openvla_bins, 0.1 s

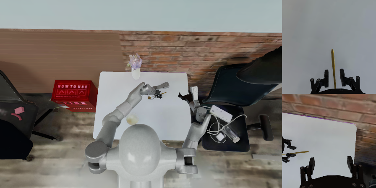R 339 -6 1222, -19 -55 81, 97 -22 8, 71. L 166 -4 1368, 54 10 84, 32 89 -31, 25. Camera 1317, 0 -33 -94

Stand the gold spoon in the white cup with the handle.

128 128 128 128 128 128 255 128 129 131 128 128 128 67
